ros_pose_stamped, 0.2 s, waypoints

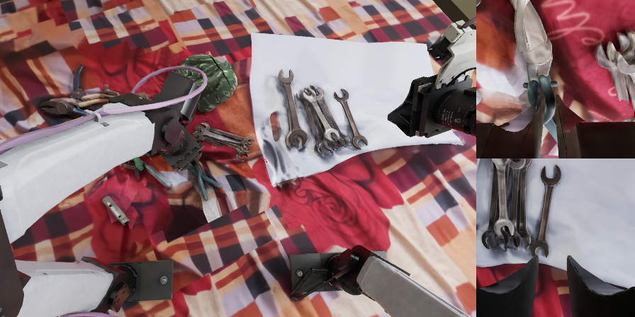R 306 -346 165, 67 17 -72, 29 -96 4, 29. L 261 93 26, 15 3 -99, 62 -78 7, 11. Camera 104 -8 584, 27 -3 -96, -4 -100 2
right_pose: {position: {x: 0.3058, y: -0.3456, z: 0.1647}, orientation: {x: -0.917, y: -0.142, z: -0.372, w: 0.037}}
right_gripper: {position: 0.0292}
left_pose: {position: {x: 0.2605, y: 0.0926, z: 0.0263}, orientation: {x: 0.941, y: 0.329, z: 0.077, w: 0.009}}
left_gripper: {position: 0.0111}

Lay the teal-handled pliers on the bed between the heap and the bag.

right_pose: {position: {x: 0.3058, y: -0.3455, z: 0.1648}, orientation: {x: -0.917, y: -0.142, z: -0.372, w: 0.037}}
right_gripper: {position: 0.0297}
left_pose: {position: {x: 0.2640, y: 0.0930, z: 0.0369}, orientation: {x: 0.944, y: 0.322, z: 0.078, w: 0.010}}
left_gripper: {position: 0.0000}
